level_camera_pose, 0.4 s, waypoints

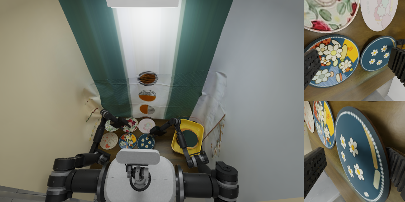R -18 1212 559, -68 72 -15, 70 70 15, 66. L -249 1149 616, 51 86 -2, 86 -51 -3, 80. Camera 1276, -1 77 63, 100 1 0
R495803390432572485570570515066 L438787404551586498586449497080

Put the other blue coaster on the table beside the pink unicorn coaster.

R496807390432572485570569516080
